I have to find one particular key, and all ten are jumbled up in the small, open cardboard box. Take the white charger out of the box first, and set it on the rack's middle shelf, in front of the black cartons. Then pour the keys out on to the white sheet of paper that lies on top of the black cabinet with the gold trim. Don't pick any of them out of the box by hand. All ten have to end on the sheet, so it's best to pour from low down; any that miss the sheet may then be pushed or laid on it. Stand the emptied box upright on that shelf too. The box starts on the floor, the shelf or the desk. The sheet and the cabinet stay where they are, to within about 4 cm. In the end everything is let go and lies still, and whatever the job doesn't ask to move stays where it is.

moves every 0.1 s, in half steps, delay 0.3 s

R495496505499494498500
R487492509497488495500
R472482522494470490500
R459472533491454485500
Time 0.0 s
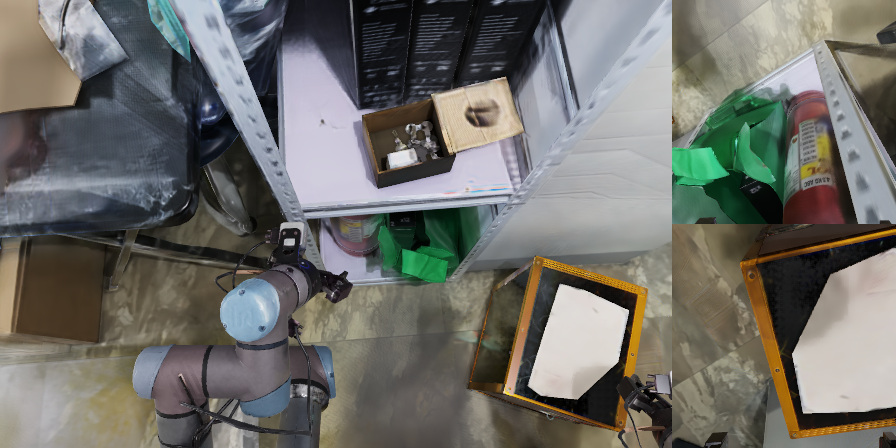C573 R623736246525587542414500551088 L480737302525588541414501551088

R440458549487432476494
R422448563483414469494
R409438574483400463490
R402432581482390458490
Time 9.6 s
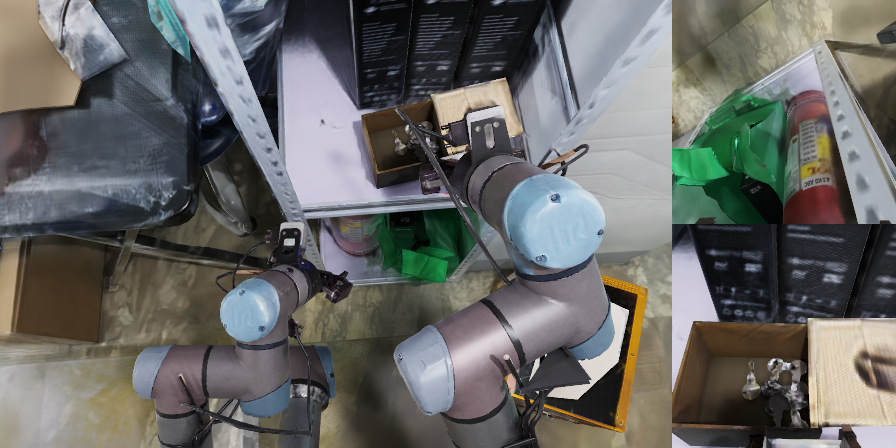C573 R532673327486583555597500524046 L480737302525588541414501551088

R502564515486500497490
R500556515490500498490
R499548514492500498490
R499536512
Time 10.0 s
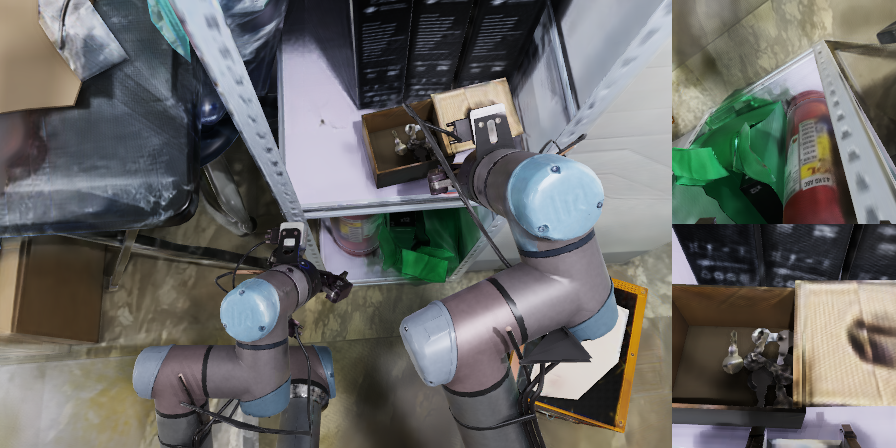C573 R535682327488588546597500525046 L480737302525588541414501551088

R500528510
R500520506496500499514
R501516504498500500509
R501512504498500500509
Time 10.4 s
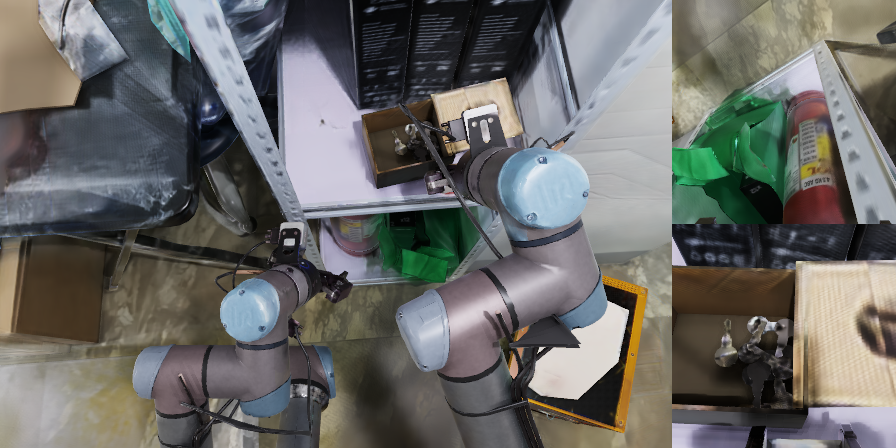C573 R535688329489589543597500525046 L480737302525588541414501551088

R501510502498500500509
R501506502500500500509
R501504502
R500504502
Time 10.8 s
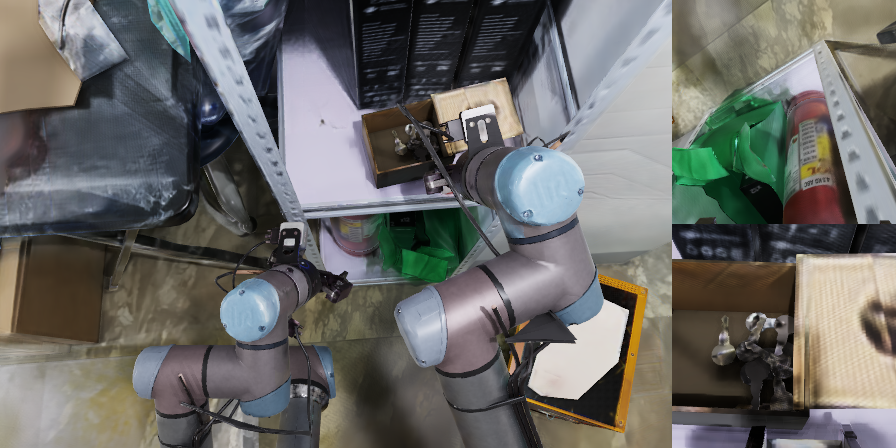C573 R535689329489590543597500525052 L480737302525588541414501551088

hold
hold
hold
hold
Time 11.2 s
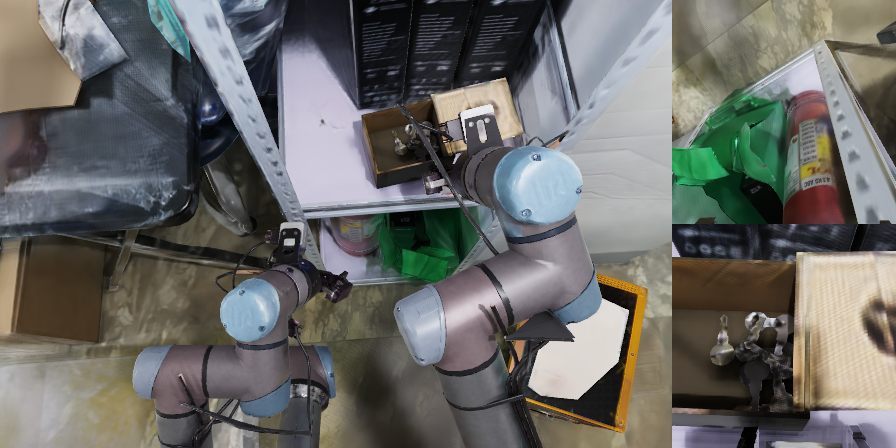C573 R535690330489590543597500525055 L480737302525588541414501551088

R501492496
R501484494
R499466489504500501500
R496450484508500502500
R472442481516502504492
R451434475523502506492
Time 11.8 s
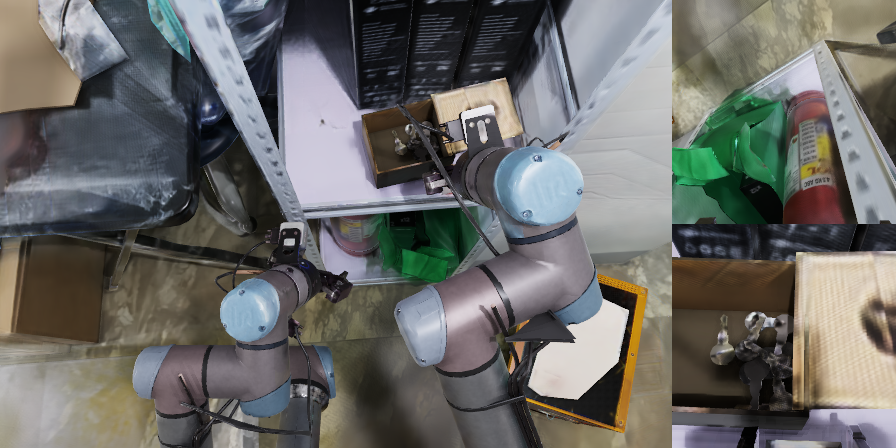C573 R535689329489590543597500525055 L480737302525588541414501551088

R414438472531502508483
R385448473535504509483
R368464477535504509479
R359474479535504509484
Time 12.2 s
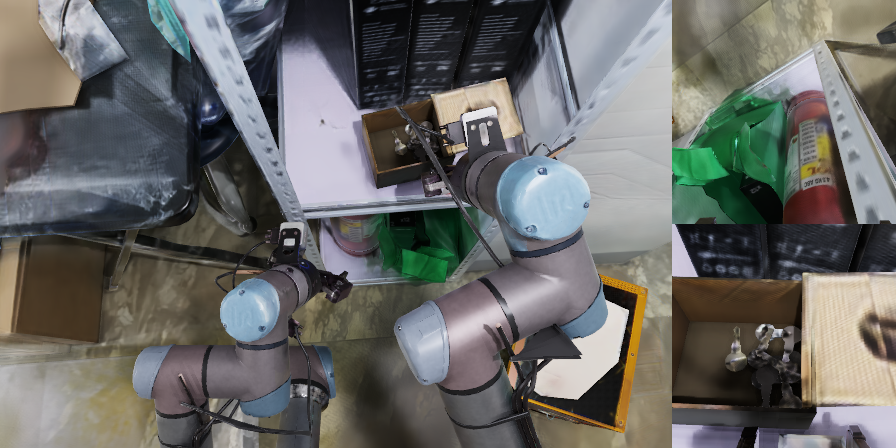C573 R533683327488587548597500524053 L480737302525588541414501551088

R378484484529502507486
R398490487523502506490
R432494491516500504494
R458496496510500502500
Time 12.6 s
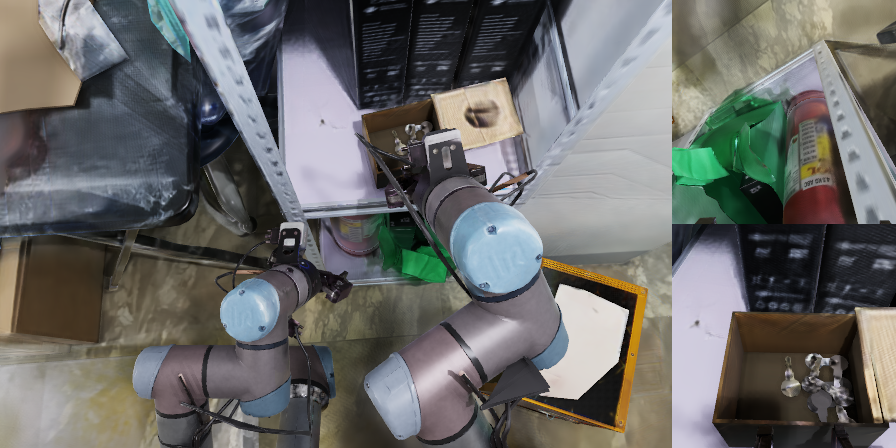C573 R518678324486579560597500523036 L480737302525588541414501551088

R476498496
R488500499
R494500499
R496500499
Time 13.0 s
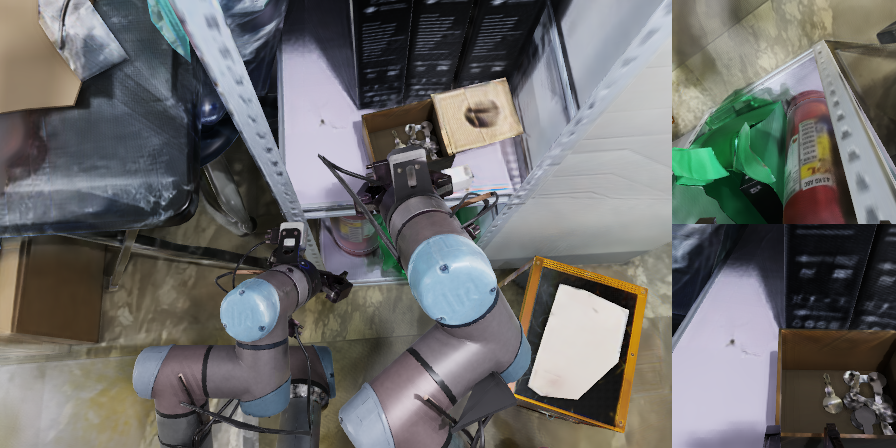C573 R509677323485574566597500522028 L480737302525588541414501551088

hold
hold
hold
hold
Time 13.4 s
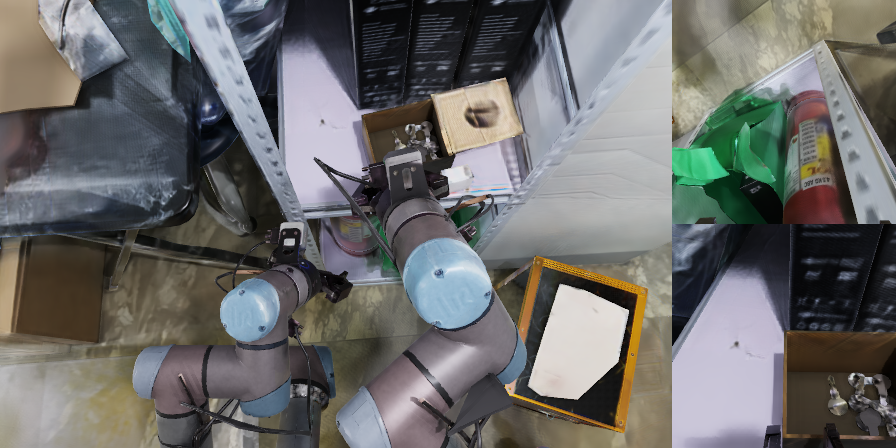C573 R508677323485573567597500522028 L480737302525588541414501551088

hold
R498500510
R494500517504500501500
R486500540508500502500
R478500563514500503500
R474504578517500504500
R470508587519502505500
R474522580516502504500
R476532570514502503500
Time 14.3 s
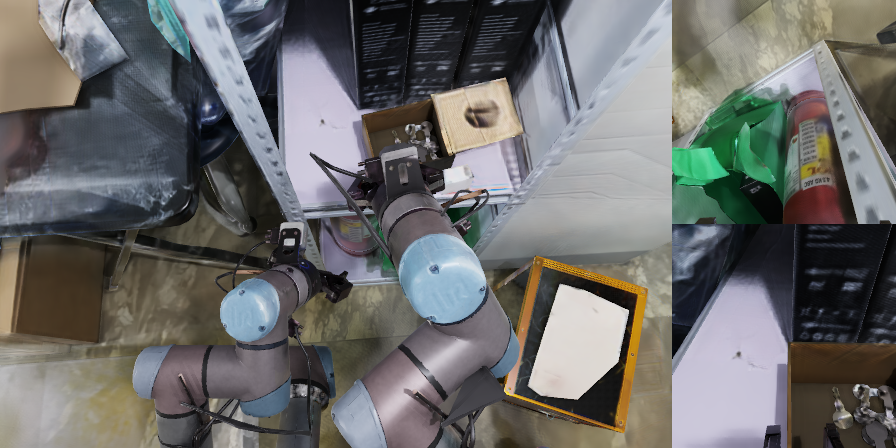C573 R506676327484571569597500523028 L480737302525588541414501551088

R484544554508500502500
R490552541
R493552527
R495550519
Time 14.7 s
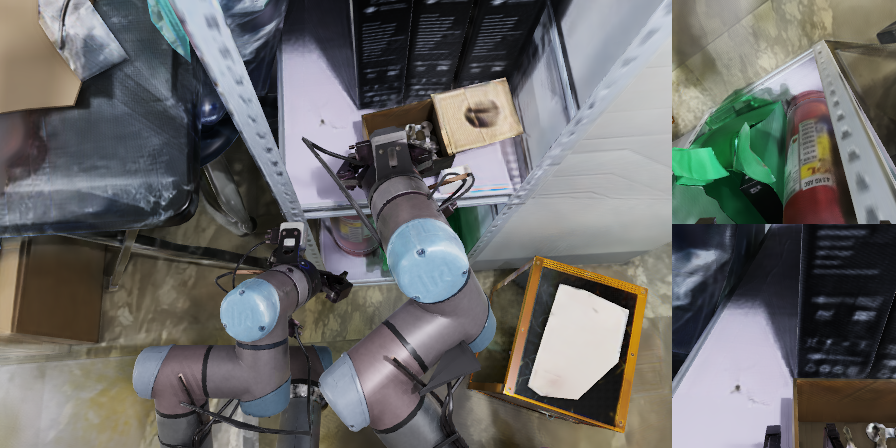C573 R503678336483566574598500522028 L480737302525588541414501551088

R497542512
R500532508
R501518504500500500472
R502506500500500500472
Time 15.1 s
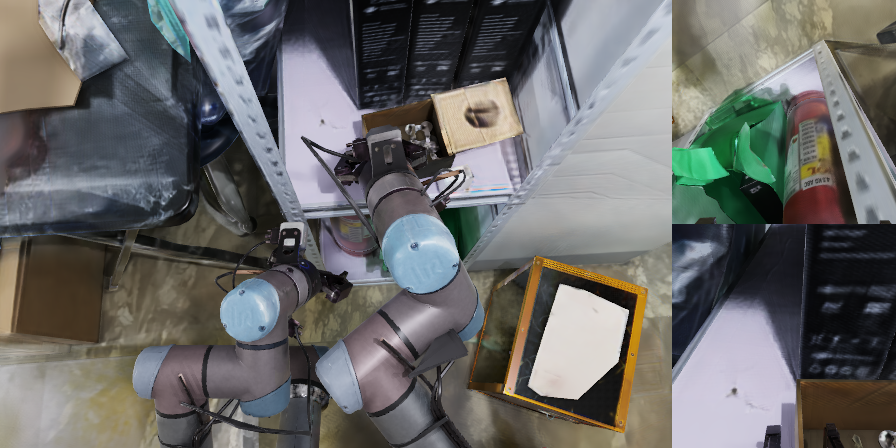C573 R502684340483564575598501522028 L480737302525588541414501551088

R502502500500500500472
hold
R502500500500500500480
R502500500500500500494
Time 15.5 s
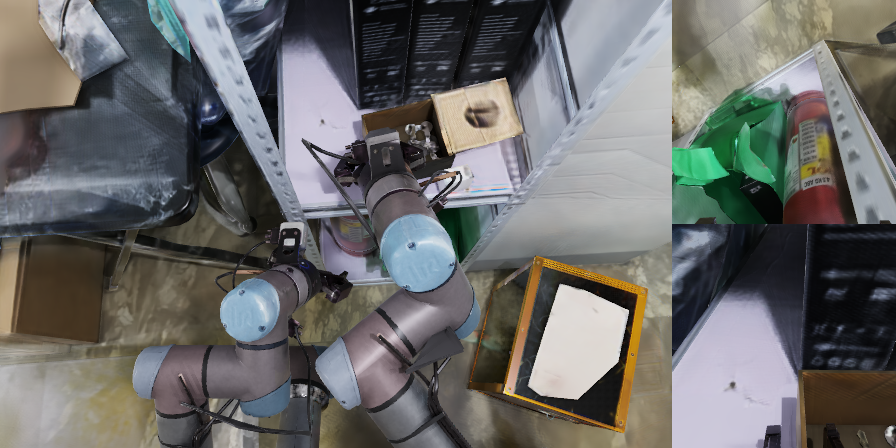C573 R501687340483564574597500522024 L480737302525588541414501551088

R500494500
R500488500
R494474499
R490460498
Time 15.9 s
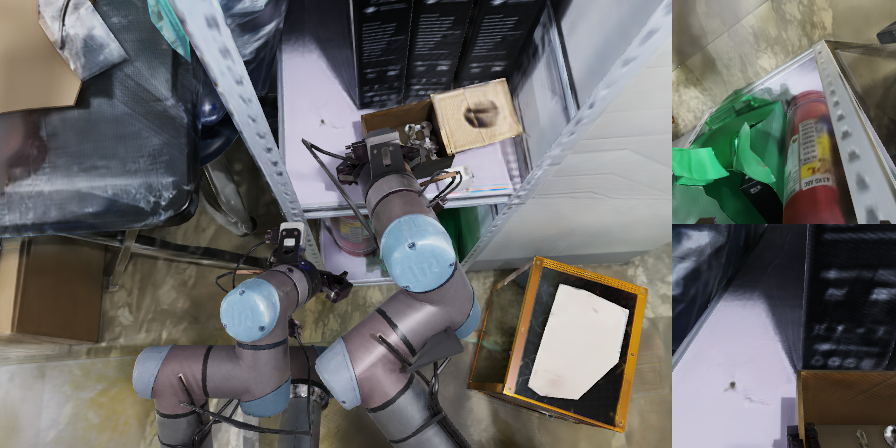C573 R501687340483564574597500522004 L480737302525588541414501551088

R483448496
R477436492
R476428490
R472424487
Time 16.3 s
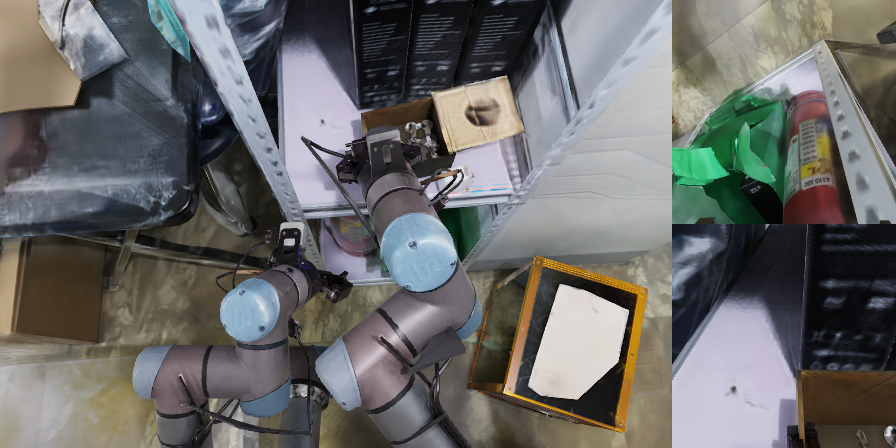C573 R501684340483564574597500522004 L480737302525588541414501551088

R476434488
R480444491
R485462494
R490478498
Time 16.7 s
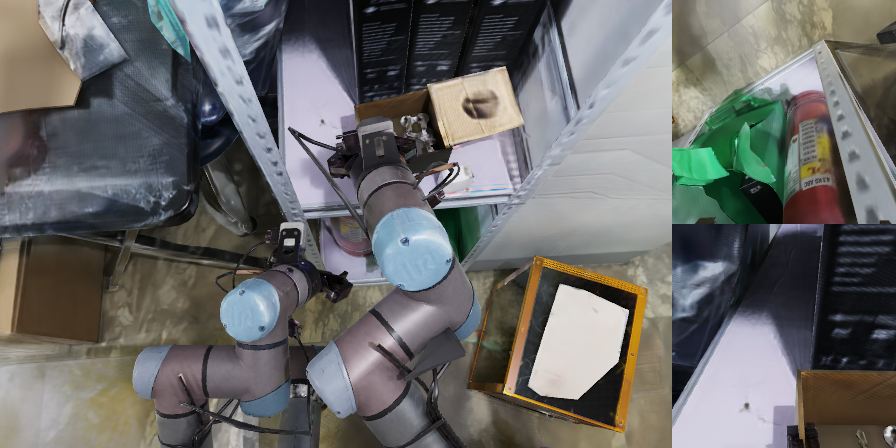C573 R499676339483564574597500522004 L480737302525588541414501551088

R494488499
R496496499
R496498499
hold
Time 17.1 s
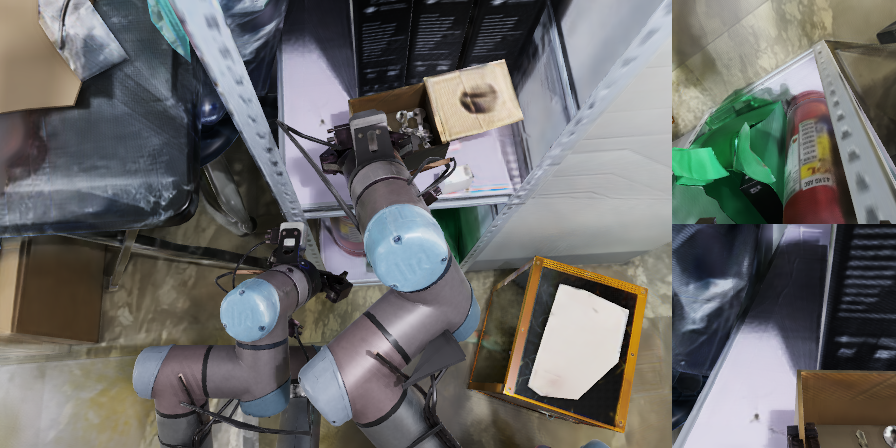C573 R497670338483564574597500522004 L480737302525588541414501551088

hold
hold
hold
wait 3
R499500496
